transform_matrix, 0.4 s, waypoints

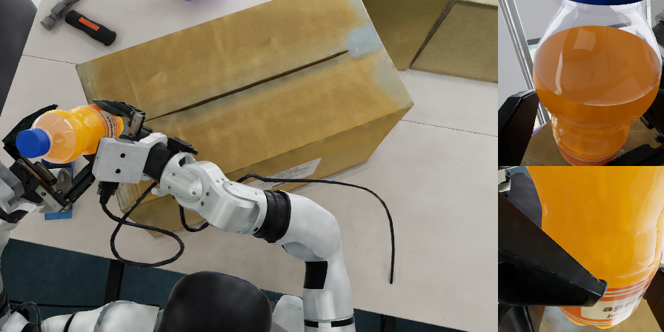R 251 241 350, 29 94 -16, 84 -17 52, 64. L 222 242 394, 83 -52 20, -49 -85 -18, 80. Camera 78 -15 919, 28 6 -96, 22 -98 0
right matrix: -0.461 0.839 0.288 0.251 0.283 -0.168 0.944 0.241 0.841 0.517 -0.160 0.350; gripper: 0.064
left matrix: -0.269 -0.492 0.828 0.222 -0.053 -0.851 -0.523 0.242 0.962 -0.184 0.203 0.394; gripper: 0.080

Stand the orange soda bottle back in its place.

right matrix: -0.470 0.837 0.279 0.248 0.278 -0.160 0.947 0.230 0.838 0.523 -0.157 0.352; gripper: 0.023
left matrix: -0.253 -0.486 0.837 0.181 -0.059 -0.855 -0.515 0.269 0.966 -0.180 0.187 0.383; gripper: 0.082
